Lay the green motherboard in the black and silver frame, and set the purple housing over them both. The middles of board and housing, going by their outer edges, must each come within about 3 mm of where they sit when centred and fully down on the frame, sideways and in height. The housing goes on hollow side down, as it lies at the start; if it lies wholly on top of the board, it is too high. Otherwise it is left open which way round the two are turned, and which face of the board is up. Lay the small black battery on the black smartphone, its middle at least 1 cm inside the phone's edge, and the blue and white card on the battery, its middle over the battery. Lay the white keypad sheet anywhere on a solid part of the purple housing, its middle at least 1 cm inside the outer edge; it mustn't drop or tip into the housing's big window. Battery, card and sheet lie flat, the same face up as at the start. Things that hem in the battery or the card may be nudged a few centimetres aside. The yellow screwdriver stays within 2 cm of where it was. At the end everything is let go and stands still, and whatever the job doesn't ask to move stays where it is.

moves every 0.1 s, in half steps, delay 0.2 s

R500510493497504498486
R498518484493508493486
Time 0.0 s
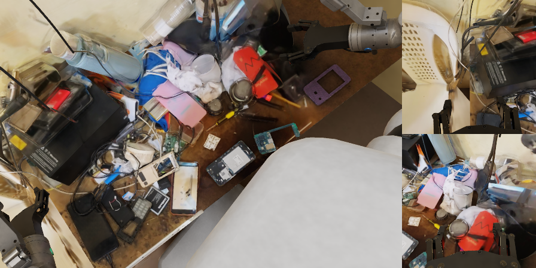C572 R550671361422556526531498595072e628635268 L406677270447560560576501565073e481664169

R496524478491510492490
R496524478491510492500
R496520481493508493500
R495520482493508493500
R496522481491510492500
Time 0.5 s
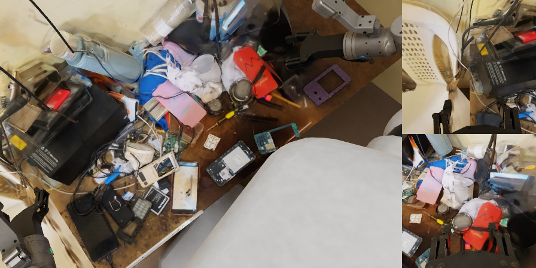C572 R550675358427563529538502592059e628634265 L406677270447560560576501565073e481664169

R496524478491510492500
R496522478491510492500
R495520482492508494500
R495520482492508494500
R496522481491510492500
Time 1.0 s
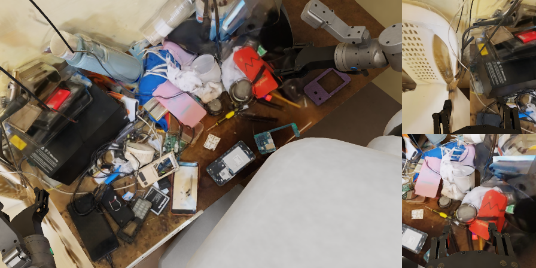C572 R550681354435570530546506588059e627634261 L406677270447560560576501565073e481664169

R495520479491510492500
R493520478493510493500
R494518484495508494500
R492518483492508494500
R495520482492508494500
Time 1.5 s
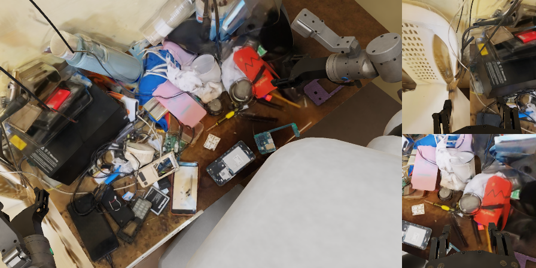C572 R549687349443576530555508583059e625636259 L406677270447560560576501565073e481664169

R493522478493510493500
R495522479491510492500
R491516482492508494500e496506502
R493518486495508494500
R494520481493508493500
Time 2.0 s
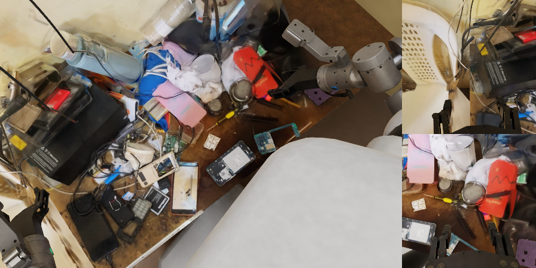C572 R549692345451582529563510577059e622638257 L406677270447560560576501565073e481664169

R493522478490510493500
R492520480490510493500
R493516486493508496500
R493516486495508494500
R495520482491510492500
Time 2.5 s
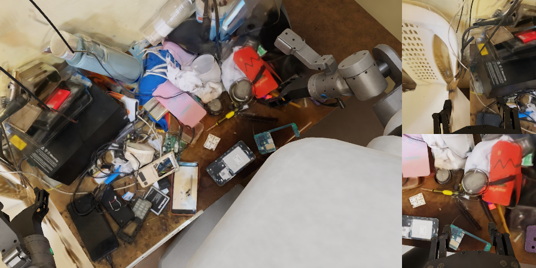C572 R548697340459587526570511571059e620641257 L406677270447560560576501565073e481664169

R497524476490508490500e547466551
R502528475489508488500e532476546
R500524478492506490500
R498520482494506491500
R495522479490510493500e500506522
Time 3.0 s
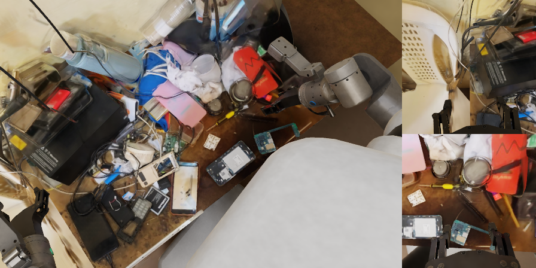C572 R548702336467592524577511563059e625638264 L406677270447560560576501565073e481664169

R496524481491510492500
R497522483491508492500
R491518482492508494500e491512513
R495520487495508494500
R495522482493508493500
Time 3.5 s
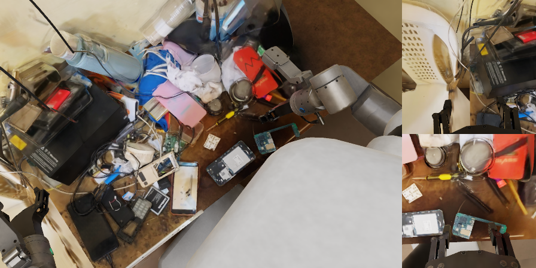C572 R547708331476595519583510556059e623641267 L406677270447560560576501565073e481664169

R493522478490510493500
R492522480490510493500e492512519
R494520484492508494500e506500533
R497518486495506494500
R496518485493508493500
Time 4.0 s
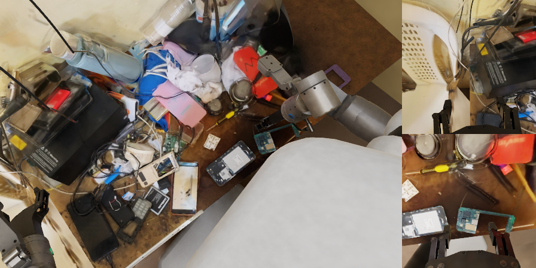C572 R546713327484598513588508547059e620645269 L406677270447560560576501565073e481664169

R494518484493510493500e504500537
R493518486495508494500e514490551
R501516488495504494500
R499514487493504496500
R498510492498504496500e510490538
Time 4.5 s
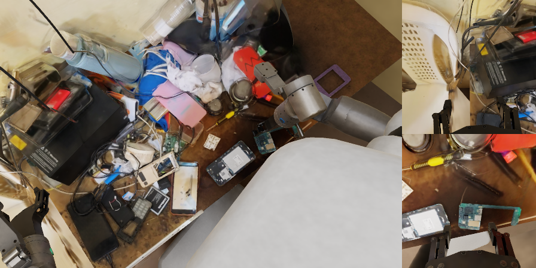C572 R546718323491599509591505540059e621645277 L406677270447560560576501565073e481664169

R496510492497504498500e515484549
R500510493496502495500
R498510492496504495500
R496508492e506486541
R499508494497502498500e511480548
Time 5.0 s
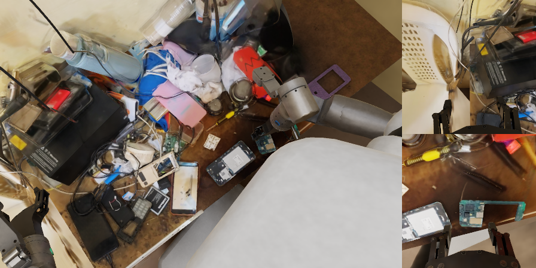C572 R546720321495600506593503536059e622644284 L406677270447560560576501565073e481664169

R502508494498502496500
R499508494498502496500
R497508493497502498500e504486541
R499508494497504498500e506478552
R502506497
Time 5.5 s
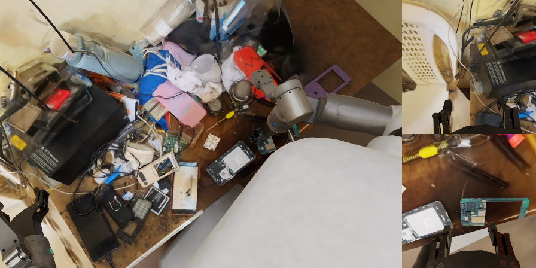C572 R545722319497600503594502534059e622642291 L406677270447560560576501565073e481664169

R500508493497502498500
R497508493497504498500e496488538
R499508494498504496500e496482548
R501506498
R499504497
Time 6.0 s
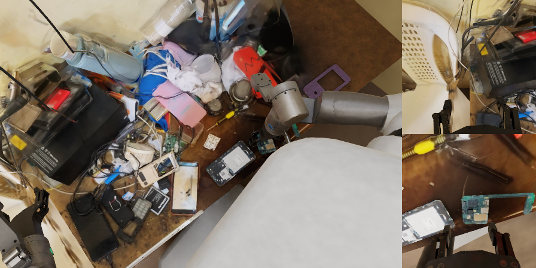C572 R545724317499600501595501530059e622639299 L406677270447560560576501565073e481664169

Re500494514
Re500494514
hold
hold
hold
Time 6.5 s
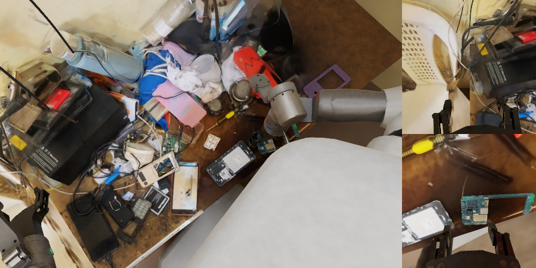C572 R545725317500600501595500531059e622637303 L406677270447560560576501565073e481664169

R502508504498502499500
R504514508
R505516511e499478533
R504514508e501472542
R509512511
R507512507
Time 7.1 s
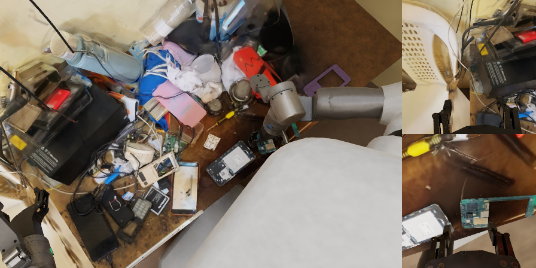C572 R546727318500600499596500529059e621636306 L406677270447560560576501565073e481664169

R506510509
R504510508e498480528
R502510504e496480531
R504508505
R502508501
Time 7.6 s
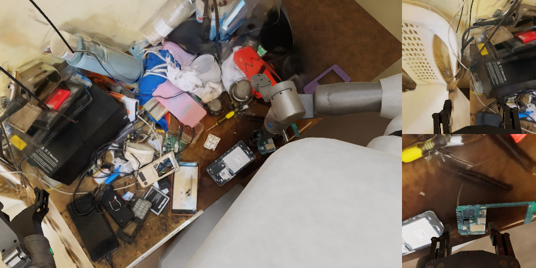C572 R547730320500600500596500529059e621633311 L406677270447560560576501565073e481664169

R502508504
R501510503e497490515
R500508500e496488519
R502506504
R502506501
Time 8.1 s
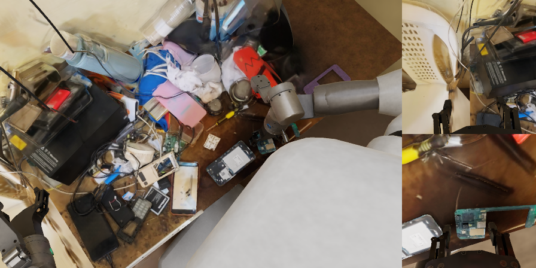C572 R547732320500600500595500530059e620632313 L406677270447560560576501565073e481664169

R502508501
R500510500
R500510500e495494511
R500506500e495490514
R502502504
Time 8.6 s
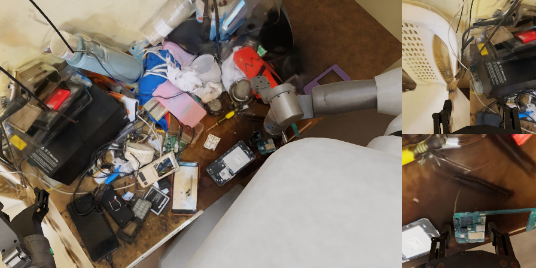C572 R547734320501600500596499530059e619632314 L406677270447560560576501565073e481664169

hold
hold
hold
R500500500499500502483
R500500500499500502483
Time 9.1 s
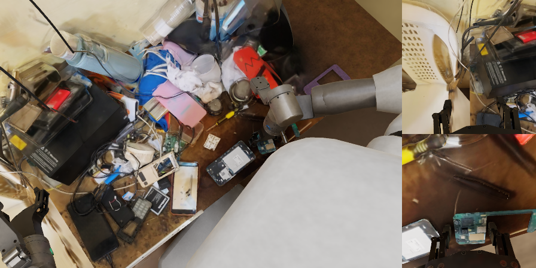C572 R547735320501600500595499530059e618631316 L406677270447560560576501565073e481664169

R502500501500500500489
R502500501501500498494
R502500501500500500494
R500500500500500500494
R498500499500500500504
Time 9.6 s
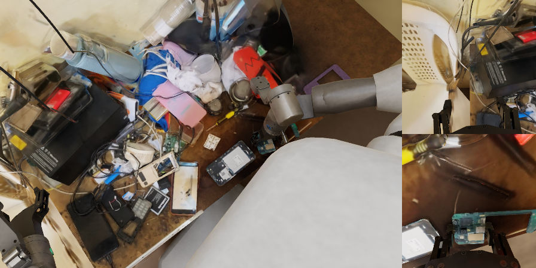C572 R547735320500600500595500530048e618631316 L406677270447560560576501565073e481664169

hold
hold
hold
R498488499
R498476499
R497476501
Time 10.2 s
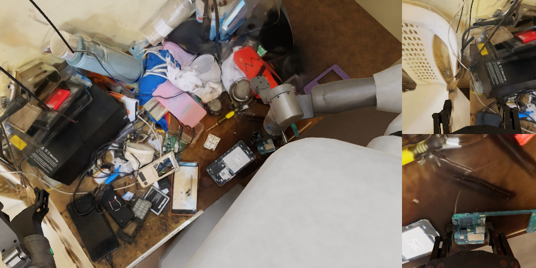C572 R547734320500600499595500530049e618631317 L406677270447560560576501565073e481664169

R496484499
R492490494500498500500e494490515
R482494490500494500500e488500514
R476496489502492501500
R471496483501492503500
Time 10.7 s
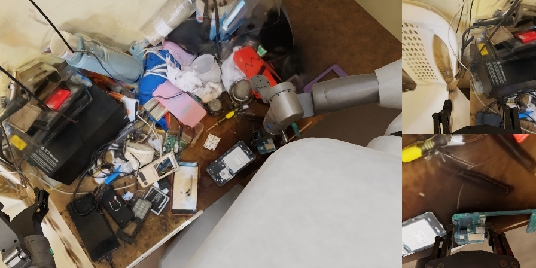C572 R546731319501600500595499531049e618630318 L406677270447560560576501565073e481664169

R472498481499492502500
R472498484499492502500
R472498484500492500500e478514511
R472500484500492500500e475512515
R471500485500492500500
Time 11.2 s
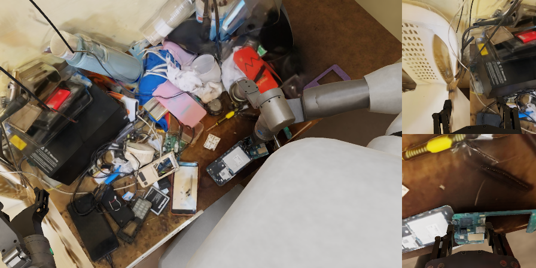C572 R540730315500600500593500537049e615634318 L406677270447560560576501565073e481664169

R474500485500492500500
R472500484499492502500
R472500484499492502500e475512512
R472500484500492500500e472510517
R481498489
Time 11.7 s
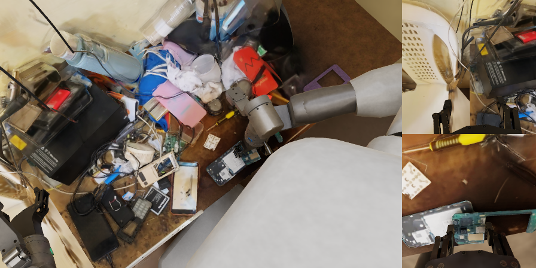C572 R534730311500600499590500543049e610638319 L406677270447560560576501565073e481664169

R481498489500496500500
R477500487500494500500
R472500484499492502500e471508514
R472500484500492500500e469504520
R473498486502492501500
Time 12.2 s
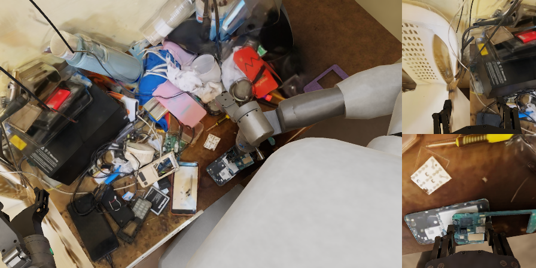C572 R528730308501600499588500548048e604641321 L406677270447560560576501565073e481664169

R472498484500492500500
R476500486500494500500
R479500488499496502500e474500516
R483500489500494500500e474494524
R483500496503494499500
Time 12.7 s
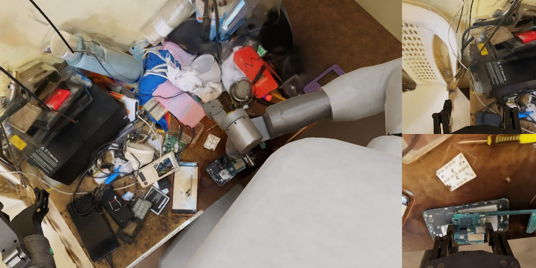C572 R522730304501600499585500553048e598644323 L406677270447560560576501565073e481664169

R481500492500494500500
R483500489
R487500491500496500500e477492520
R488500492e473488525
R487498498502494501500
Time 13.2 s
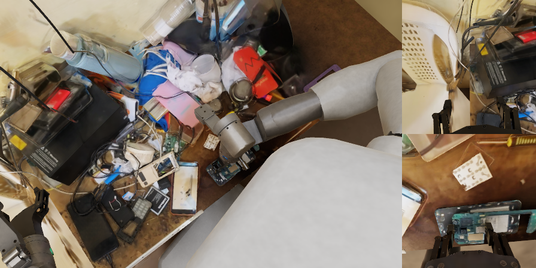C572 R518731301501600499582500557048e593645325 L406677270447560560576501565073e481664169

R488500497
R490500493
R492500494500498500500e478488519
R492500494500496500500e474484524
R490500500
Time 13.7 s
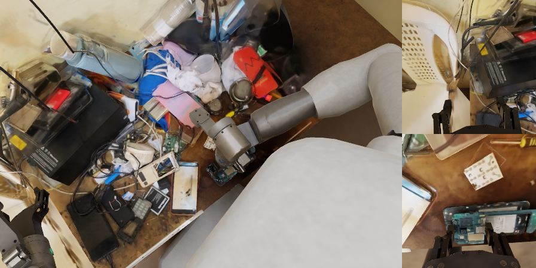C572 R516731300501600499581500559048e588644328 L406677270447560560576501565073e481664169

R491500499
R492500494500498500500
R492500494e477488516
R493500496500496500500e477482523
R493502503
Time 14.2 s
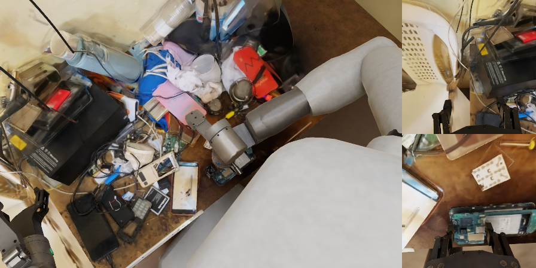C572 R514731299501600499580500561048e585642331 L406677270447560560576501565073e481664169

R496506502
R497508498
R496504495e485490512
Re487488513
R498498503
